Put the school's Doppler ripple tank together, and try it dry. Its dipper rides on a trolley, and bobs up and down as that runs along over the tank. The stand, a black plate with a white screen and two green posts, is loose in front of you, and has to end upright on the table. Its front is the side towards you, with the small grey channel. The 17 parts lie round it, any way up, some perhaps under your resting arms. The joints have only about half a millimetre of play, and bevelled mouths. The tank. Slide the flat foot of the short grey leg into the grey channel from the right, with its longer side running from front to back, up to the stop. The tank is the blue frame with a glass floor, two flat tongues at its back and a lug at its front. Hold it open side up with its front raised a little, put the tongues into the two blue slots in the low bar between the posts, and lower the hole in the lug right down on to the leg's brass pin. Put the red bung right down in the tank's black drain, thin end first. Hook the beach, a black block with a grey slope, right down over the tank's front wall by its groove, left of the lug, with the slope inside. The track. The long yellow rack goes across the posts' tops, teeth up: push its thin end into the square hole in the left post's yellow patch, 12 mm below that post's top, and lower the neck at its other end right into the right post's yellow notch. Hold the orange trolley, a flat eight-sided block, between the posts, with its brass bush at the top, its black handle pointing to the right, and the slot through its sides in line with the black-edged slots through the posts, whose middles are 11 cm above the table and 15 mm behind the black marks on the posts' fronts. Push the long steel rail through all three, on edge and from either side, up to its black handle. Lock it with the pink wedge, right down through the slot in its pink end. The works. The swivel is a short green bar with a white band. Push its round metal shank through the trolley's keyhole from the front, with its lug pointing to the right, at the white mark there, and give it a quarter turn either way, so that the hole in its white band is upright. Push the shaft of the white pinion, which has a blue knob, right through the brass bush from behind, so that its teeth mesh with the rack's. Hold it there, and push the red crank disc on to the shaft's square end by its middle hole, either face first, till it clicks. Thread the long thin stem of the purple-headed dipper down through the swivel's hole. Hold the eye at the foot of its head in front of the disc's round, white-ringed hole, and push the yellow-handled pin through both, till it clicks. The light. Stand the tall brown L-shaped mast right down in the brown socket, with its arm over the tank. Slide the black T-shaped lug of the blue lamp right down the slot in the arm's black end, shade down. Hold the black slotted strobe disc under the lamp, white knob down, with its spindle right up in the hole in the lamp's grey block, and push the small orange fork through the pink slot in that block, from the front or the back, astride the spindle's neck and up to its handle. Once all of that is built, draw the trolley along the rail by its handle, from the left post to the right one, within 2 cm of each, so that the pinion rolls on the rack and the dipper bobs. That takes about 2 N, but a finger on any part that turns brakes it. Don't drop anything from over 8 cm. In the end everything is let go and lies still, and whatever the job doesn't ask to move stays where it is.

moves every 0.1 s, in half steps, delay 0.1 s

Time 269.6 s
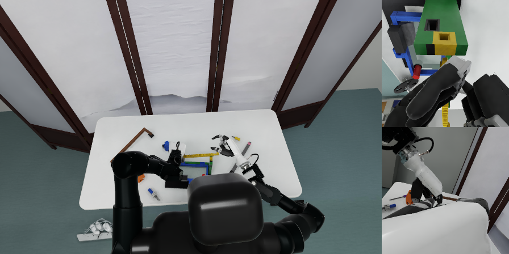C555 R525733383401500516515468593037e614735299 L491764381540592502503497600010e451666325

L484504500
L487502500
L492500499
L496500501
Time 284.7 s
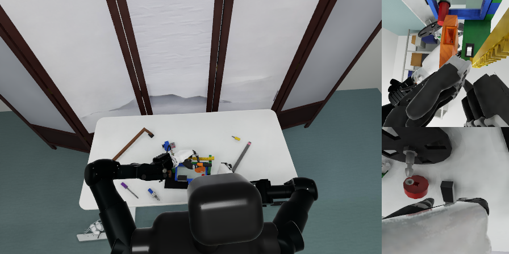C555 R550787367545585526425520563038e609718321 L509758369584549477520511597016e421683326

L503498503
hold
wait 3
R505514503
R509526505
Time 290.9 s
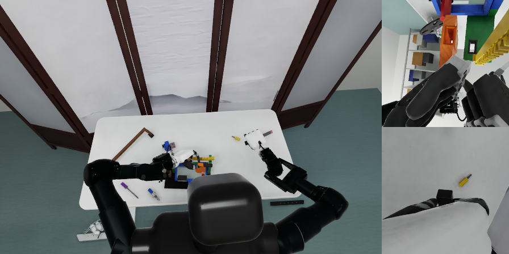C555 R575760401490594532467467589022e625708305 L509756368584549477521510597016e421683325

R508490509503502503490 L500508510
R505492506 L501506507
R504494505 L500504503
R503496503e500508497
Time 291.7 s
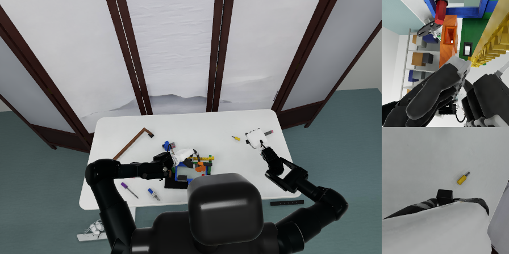C555 R577759402489594532469466589022e625709305 L510757369584549477521511597016e422684326

hold
hold
hold
hold
hold
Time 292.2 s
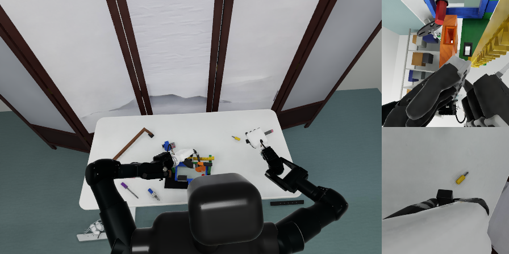C555 R577759403489594533469465589022e625709305 L510757369584549477521511597016e422684326

hold
L502500509
L503500516
L504498520
L504500520500500497490
L502500519
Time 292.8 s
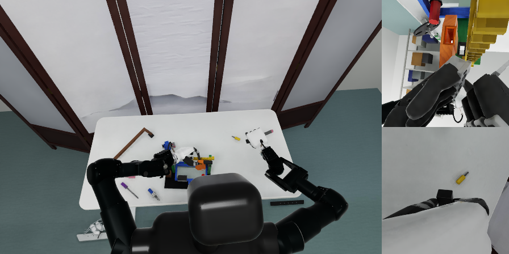C555 R577759403489594533469465589022e625709305 L510757373584549476521510597016e423684327

L501502514
L502498512
L509498505
L514500501
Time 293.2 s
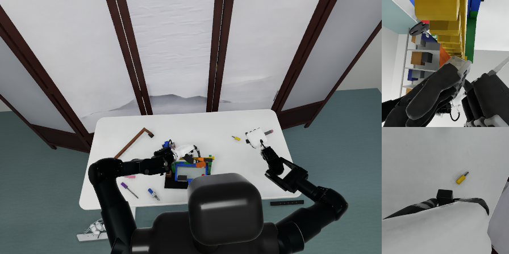C555 R577759403489594533469465589022e625709305 L510757375585548476521510597016e424685327

L516500500
L508500501
hold
hold
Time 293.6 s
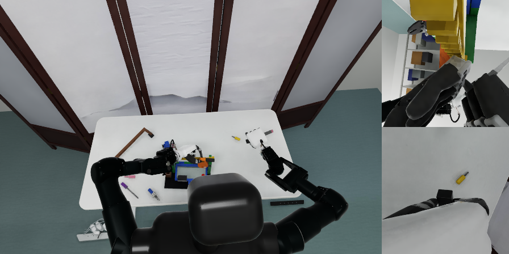C555 R577759403489594533469465589022e625709305 L513758375585548476522510597016e425686328

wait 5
L500498500500498503490
hold
hold
hold
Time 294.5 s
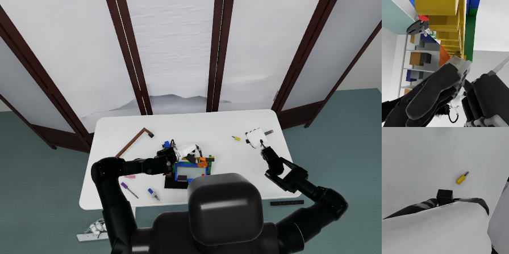C555 R577759403489594533469465589022e625709305 L513757376584549477520511597016e426685328

hold
hold
hold
hold
hold
L500502500
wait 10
R492476506502502509490
R487452513503502516490
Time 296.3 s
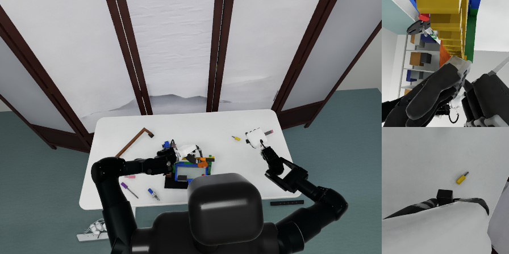C555 R576758403488594533470465589022e625709305 L513757375584549477520511597016e426685328

R481416521506502526490
R477390526506502536490
R481378521506502542490
R490378516503504544490
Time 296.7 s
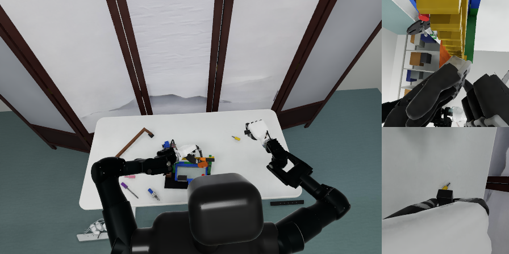C555 R571740407467587535480457588022e625706305 L513757375584549477520511597016e426685328

R502390506498506548490
R510398500493504552490
R523424494488506551490
R532444489484508550490
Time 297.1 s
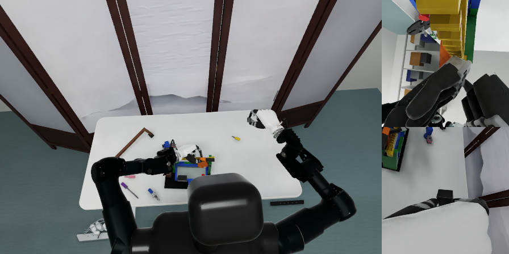C555 R570717408436569534500457590022e627702302 L513757375584549477520511597016e426685328

R538472487478508546490
R544488487475510546490
R545506486473512546490
R547518485471514544490
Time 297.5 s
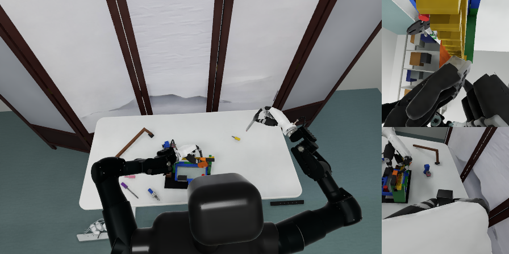C555 R577711405416546528519476595022e629701298 L513757375584549477520511597016e426685328

R550532485467516542490
R550540485467516542490
R549546484467518542490
R547554482466520541490
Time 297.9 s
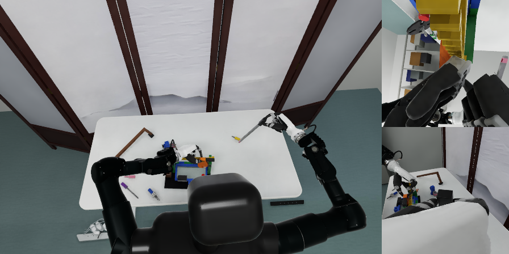C555 R585716402407522530532506595022e631701293 L513757375584549477520511597016e426685328

R546560481465520539490
R544564477465520539490
R539568476466520538490
R537572472466522538490
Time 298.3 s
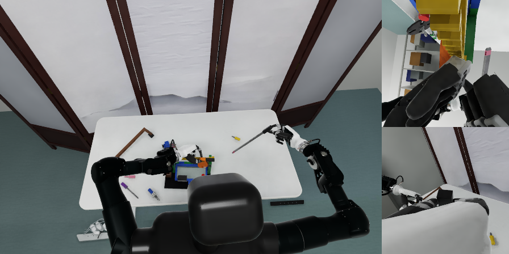C555 R593727398408502540537540584022e632702288 L513757375584549477520511597016e426685328

R532572469465522539490
R526576466465522539490
R521576462465522539490
R514578460465522539490
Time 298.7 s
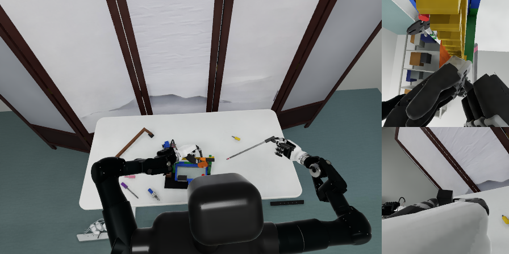C555 R599741392418487555532569565022e632703284 L513757375584549477520511597016e426685328

R506576457466522541490
R499574454466520541490
R492574452466520541490e501502486
R486572452467522542490e500502487
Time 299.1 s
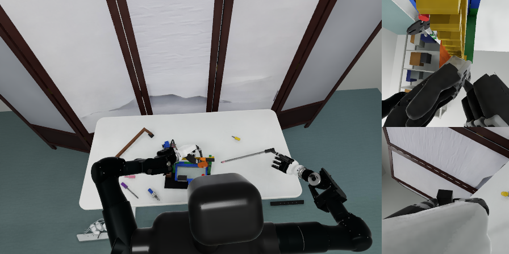C555 R600755384434479572516590541022e632705280 L513757375584549477520511597016e426685328

R479562452469520538490
R471560452469520538490
R467544465480512526490
R468526480490506513490
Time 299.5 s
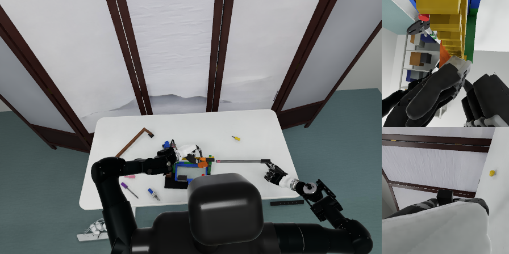C555 R596767375451480585495598520022e632707277 L513757375584549477520511597016e426685328

R477510491494504508490
R482506494497500505490
R492502496
R496500498
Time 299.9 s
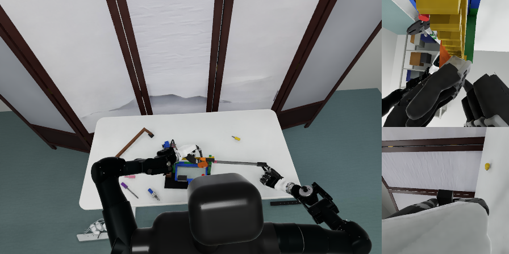C555 R592770373454481587490598517022e632709276 L513757375584549477520511597016e426685328

hold
hold
R497500497496498498490
R498502494491496495490
R500498497495496497490
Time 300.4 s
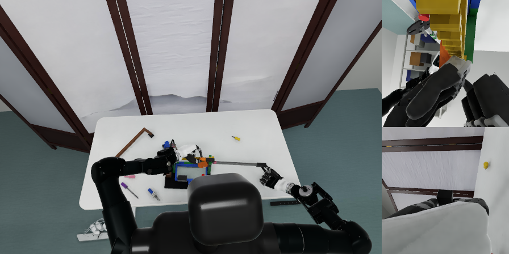C555 R592770372453483587491599514022e632708276 L513757375584549477520511597016e426685328

hold
hold
hold
hold
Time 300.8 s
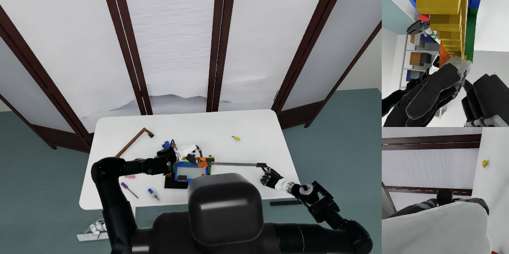C555 R592770372452484586491599513022e632707276 L513757375584549477520511597016e426685328

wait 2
R497502500
R494502499
R493500501
R492500499
R490500500
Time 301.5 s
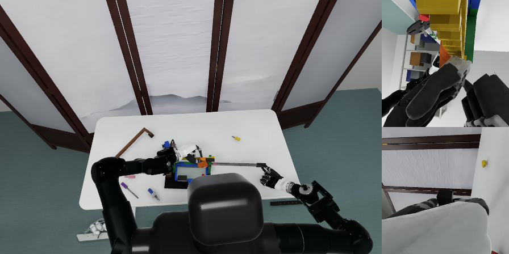C555 R592770372452485586492599513022e632707277 L513757375584549477520511597016e426685328

R487500500
R486500501
R484500500
R484498500
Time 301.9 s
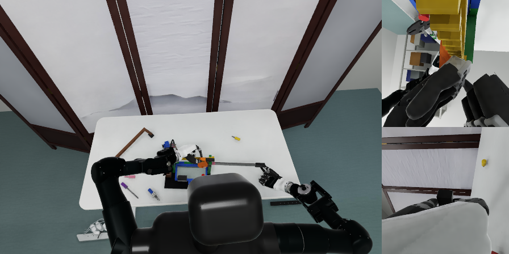C555 R590770373452485587492599513022e632708277 L513757375584549477520511597016e426685328

R484498500
R489498499
R487498497
R487498497
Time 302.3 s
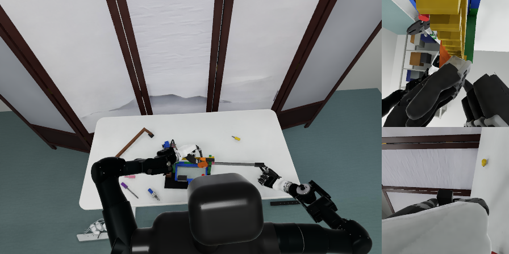C555 R590770373453485587492599513022e632708277 L513757375584549477520511597016e426685328

R489500496
R490500498
R490500498
R493498498
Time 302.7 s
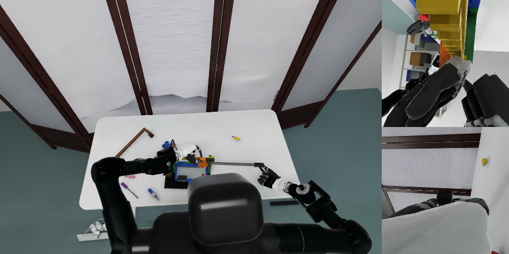C555 R589770373452485587492599513022e632708277 L513757375584549477520511597016e426685328

hold
hold
hold
R496500501
R490500500
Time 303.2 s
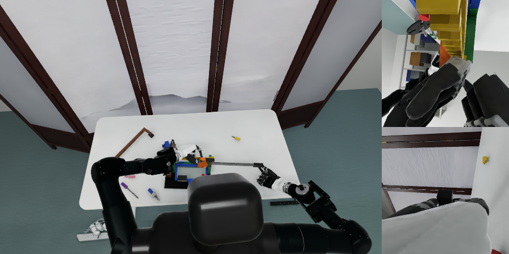C555 R588770372452485586491599513022e632708277 L513757375584549477520511597016e426685328

R488500502
R488500502
R488500502
R488500502
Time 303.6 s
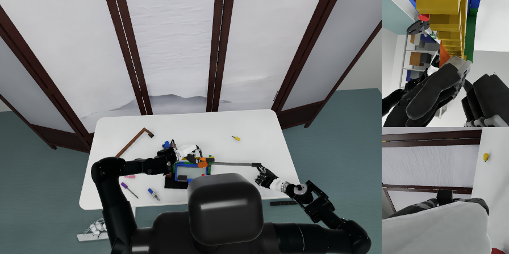C555 R586770372452484586491599513022e632709277 L513757375584549477520511597016e426685328

R488500502
R488500502
R494500502
hold
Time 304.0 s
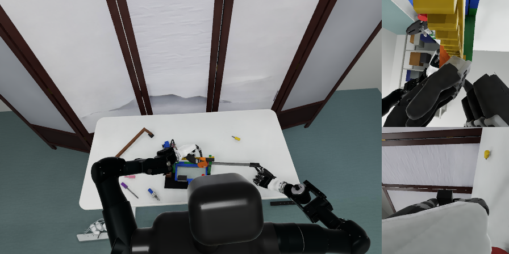C555 R583770372452485586491599513022e632710277 L513757376584549478520510597016e426685328

hold
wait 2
R490500500
R477500501
R469500500
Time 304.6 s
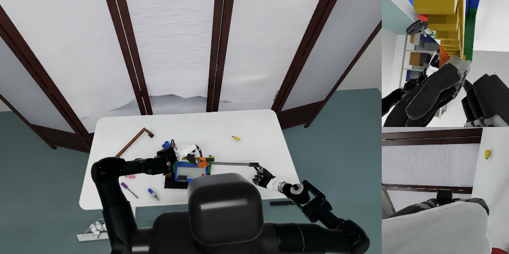C555 R582770373452485586492599513022e632710277 L513757376584549477520511597016e426685328

R469500500
R472500500
R474498500
R480498501
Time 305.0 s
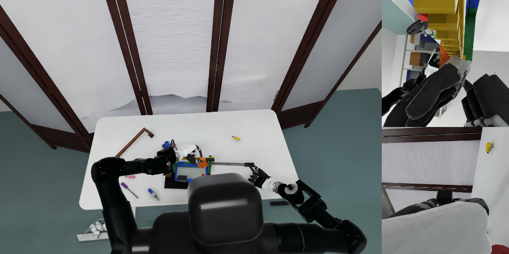C555 R576770373452485586492599513022e631712278 L513757375584549477520511597016e426685328

R488498502
R490500500
R487500500
R486500501
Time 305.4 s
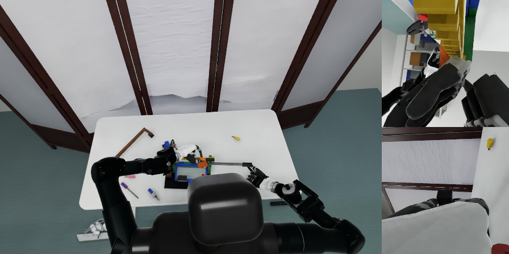C555 R574770373452485587492599513022e631714279 L513757375584549477520511597016e426685328

R482498500
R480496498
R482494497
R482494497
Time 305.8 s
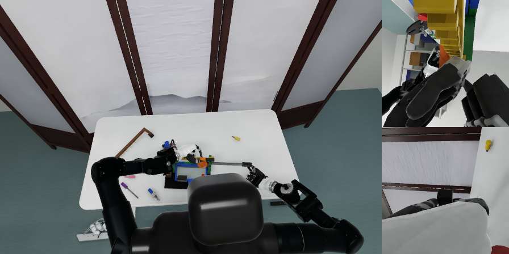C555 R574771374453486587493599513022e630715279 L513757376584549477520511597016e426685328

R482494497
R483494495
R483494495
R483494495
R483494495
R483494495
R483494495
R483494495
R483494495
R483494495
R483494495
R483494495
R483494495
R483494495
R483494495
R469496500501498502490 L492500499
R453500502500500500490 L483500501
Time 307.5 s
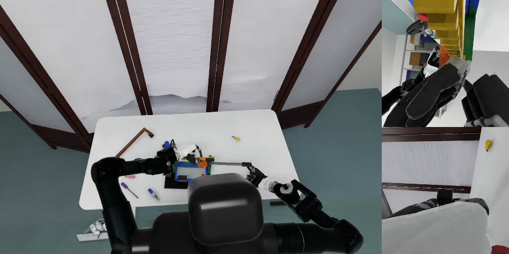C555 R573771374454486587494599513022e630716279 L512757376584549478520511597016e426685328

R437498502 L480502501
R426492498 L480502498
R437494502 L476502499
R437496502 L477502501
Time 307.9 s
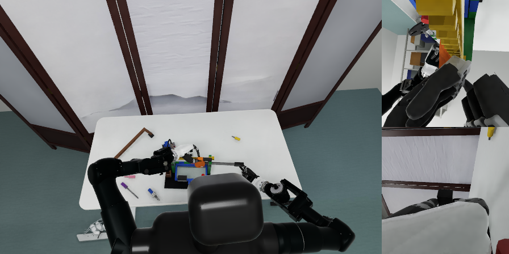C555 R562771374454486588494599512022e627722282 L509757376584549477520510597016e423685327

R443496503e484522531 L480502501
R450496502e488512533 L482504500
R463494505 L484504500
R477494503 L489504499
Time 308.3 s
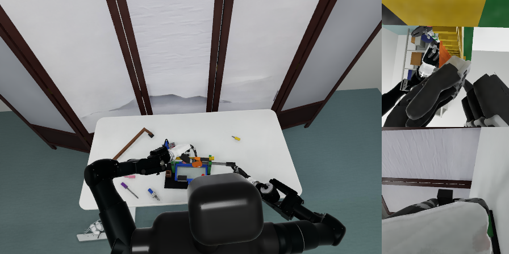C555 R552771374453486587494599512022e625726287 L505757376584549477520510597016e421684325

R479496499 L492504499
R476498499e498496523 L492504499
R477498501e499490527 L492504499
R485494504 L492504499
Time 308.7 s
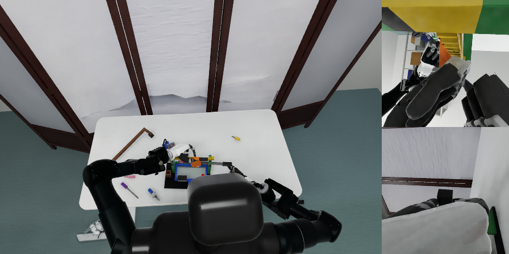C555 R548771375454486587493599512022e623727290 L504757376584548477520510597016e420684325

R488496502 L490504500
R487498500 L492504499
R484498500e498492520 L492504499
R486498501e499486524 L493504498
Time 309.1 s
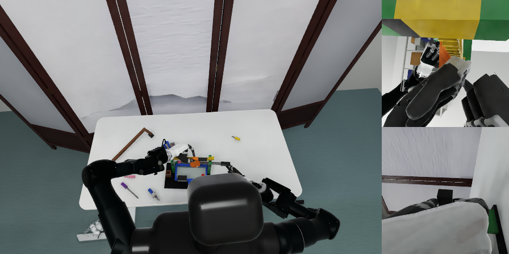C555 R545771375454486587493599512022e623727292 L503757376584549477520510597016e419684325

R495496504 L494504499
L494504499
L496504501
L496504501
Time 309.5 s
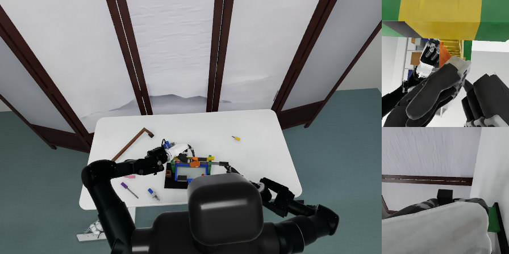C555 R544771375453486587493599512022e622726295 L503757376584549477520510597016e419684324

L497504500
L497504500
L497502500
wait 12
R494500499
R490500500
R487500500
R483502498e495492522
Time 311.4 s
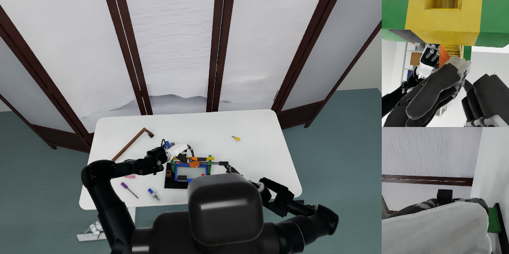C555 R544770375453486587494599513022e622726296 L502757376584549478520511597016e419684324

R480502498e496490527
R477498498 L503500497
R478500495 L506500498
R475502495 L506500498
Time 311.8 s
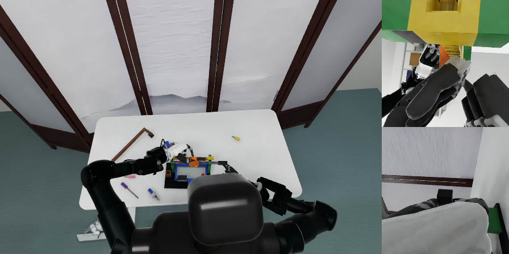C555 R542770376454486588495599513022e622725299 L502757376584549478519511598016e419684324

R479502494e494496518 L507500496
R484500493e497492515 L506500495
R487500493 L506500495
R488500492 L506500495
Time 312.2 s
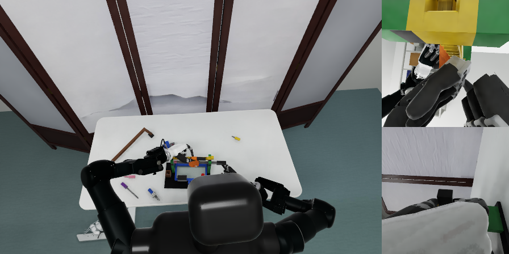C555 R541770376454485588494599514022e621724301 L502757377584549478519510598016e419684324

R489502493 L506500495
R489502493 L506500495
R489500493 L505500496
R489502493 L505500496
R489502493 L505500496
R489502493 L505500496
R489502493 L505500496
R491502492 L505500496
R491502492 L505500496
R489502493 L505500496
R489500493 L505500496
R492500494 L505500496
R492502494 L505500496
R492502494 L505500496
R492500494 L505500496
R492500494 L505500496
R492502494 L505500496
R492502494 L505500496
R492500494 L505500496
R492500494 L505500496
R492500494 L505500496
R492502494 L505500496
R492502494 L503500497
R492500494 L503500497
R492500494 L503500497
R492500494 L503500497
R492500494 L503500497
R492502494 L503500497
R492502494 L503500497
R493500495 L503500497
R493500495 L503500497
R492502494 L503500497
R492502494 L503500497
R493500495 L503500497
R493500495 L503500497
R493502495 L503500497
R499500498500500500490 L499500498500500500514
R503500503 L496500501
R496500501 L496500501500500500496
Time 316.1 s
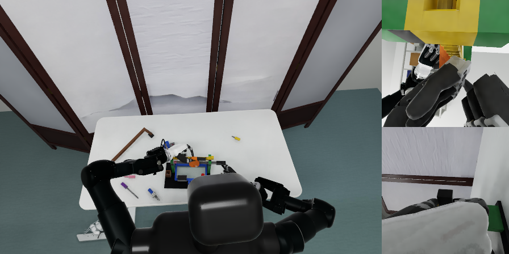C555 R540770376454485587494599513022e621724301 L502758376584549478520511597017e419684324

R490500500 L497494505503498500491
R486500501e493492523 L498492507
R486500501e493488526 L498492504
R487498503 L499492506
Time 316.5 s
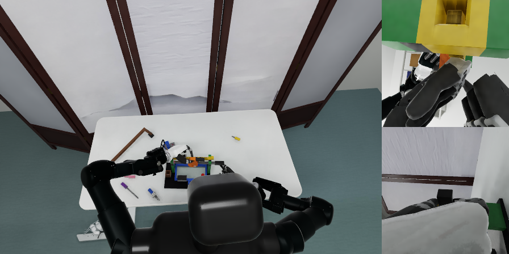C555 R538770376454485588493599513022e620724303 L501759376584550478519511597015e419684324

R486500501 L498492507
R484500503500498500490 L499492506
R486500501 L498494504
R491500502 L500496503
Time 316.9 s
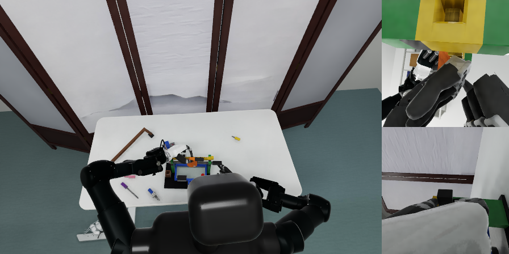C555 R535770376453485587494599513022e618724306 L501758376584550478519511598015e418684324

R491502502e495490517 L500496503
R490502500500500500490e495488519 L498496501
R491500502 L498496501
R496500501 L500496503
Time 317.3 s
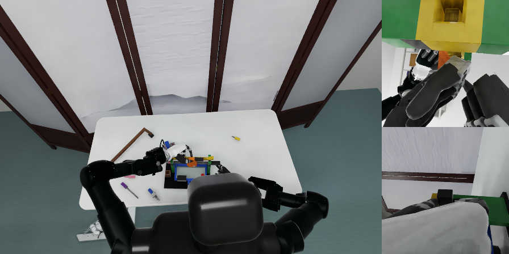C555 R533770376453485587493599513022e617723308 L500758376584550478519511598015e418684324

L501496502
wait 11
L501498502500500500514
L501498502500500500514
L500502500500500500507
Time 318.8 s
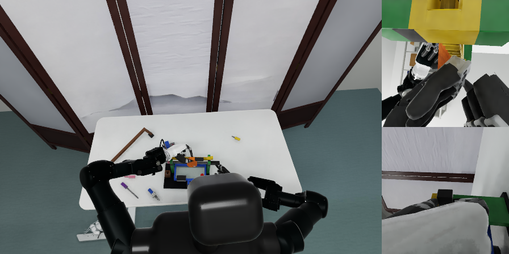C555 R532770376453485587493599513022e617723309 L501756376584549478520509598018e418684324

L492516496
L492514496
L492514496
L493512495
L495512497
L495512497
L493512495
L493512495
L495512497
L495512497
L495512497
L495512497
L493512495
L493512495
L495512497
L495512497
L495512497
L490476498498500504507
